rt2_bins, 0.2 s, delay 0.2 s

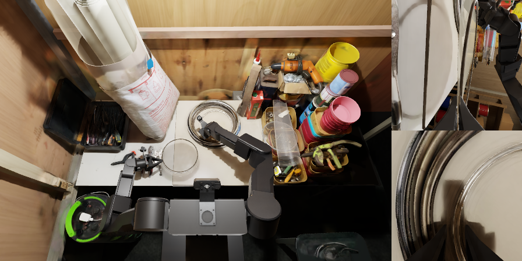R 555 -12 27, 30 25 -92, 63 -77 -1, 21. L 348 247 75, 23 -94 -24, 10 -23 97, 1. Camera -99 32 1330, 46 1 -89, 0 -100 -1

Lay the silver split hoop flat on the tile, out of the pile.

0 128 128 128 128 128 128 199 128 128 128 128 128 128 255
